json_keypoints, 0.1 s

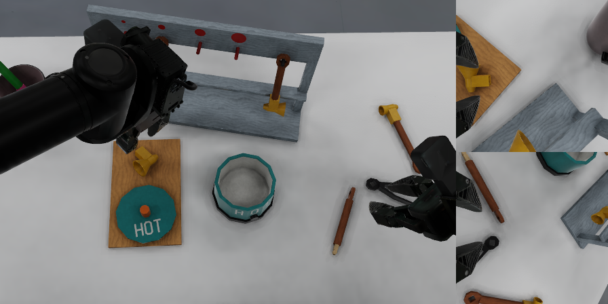R 420 -303 61, 44 30 -85, 62 -78 5, 43. L 529 126 65, -1 19 -98, 70 -70 -14, 39. Camera 147 2 865, 41 -4 -91, -2 -100 3
{"right": {"points": [367.3, -338.7, 163.0, 400.3, -278.5, 59.6, 439.7, -328.0, 62.8]}, "left": {"points": [530.2, 103.5, 182.7, 549.8, 105.3, 60.6, 508.3, 146.6, 68.9]}}

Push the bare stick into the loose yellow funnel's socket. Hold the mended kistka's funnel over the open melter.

{"right": {"points": [351.3, -326.5, 157.4, 396.8, -266.2, 59.1, 427.3, -320.2, 59.6]}, "left": {"points": [530.0, 103.1, 182.6, 549.2, 105.3, 60.6, 508.5, 146.0, 68.8]}}
